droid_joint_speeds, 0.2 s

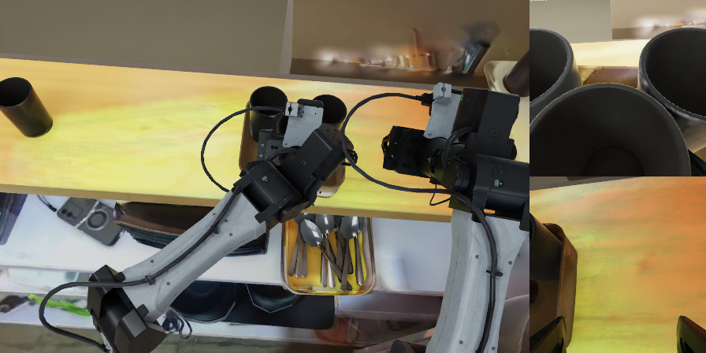R joints -7 91 121 -79 -11 0, 368 -243 374, 66 11 -75, 0 -99 -15, 70. L joints -47 107 110 -45 -38 -27, 411 -61 310, 85 -3 -52, -4 -100 -1, 83. Camera -3 5 942, 46 -2 -89, 5 -100 5

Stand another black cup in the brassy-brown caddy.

[0.00, 0.00, 0.00, 0.00, 0.00, 0.00, 0.28, -0.12, -0.08, 0.22, -0.39, -0.09, -0.10, 0.16]
